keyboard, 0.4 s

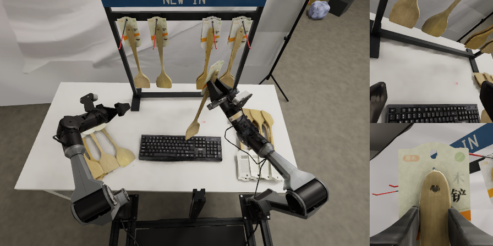R 106 548 497, -54 -39 75, 70 28 65, 28. L -272 680 471, 44 54 71, 84 -53 -12, 99. Camera 1016, 0 86 51, 100 0 0

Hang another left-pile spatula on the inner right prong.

R> d25 f2 w12 i1 e10 l3 x28 L> a46 f18 w9 k6 q6 j4
